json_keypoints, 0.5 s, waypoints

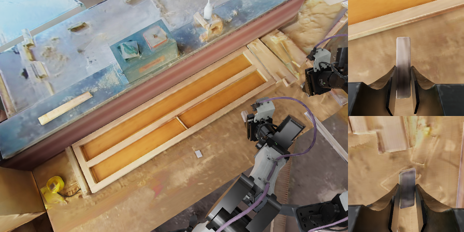R 453 -319 45, 53 11 -84, 19 -98 -2, 23. L 354 -55 59, 81 9 -58, 8 -100 -3, 21. Camera 135 205 899, 34 1 -94, -18 -98 -8
{"right": {"points": [390.2, -332.4, 146.5, 449.3, -297.7, 45.7, 457.3, -339.8, 45.1]}, "left": {"points": [256.7, -65.2, 129.0, 355.3, -75.0, 58.4, 351.9, -34.4, 59.8]}}

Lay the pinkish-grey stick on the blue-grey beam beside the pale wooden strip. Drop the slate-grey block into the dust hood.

{"right": {"points": [388.2, -331.7, 172.5, 452.1, -309.0, 73.0, 455.8, -328.7, 72.9]}, "left": {"points": [257.0, -65.3, 144.6, 355.7, -66.3, 75.7, 354.1, -46.4, 75.9]}}
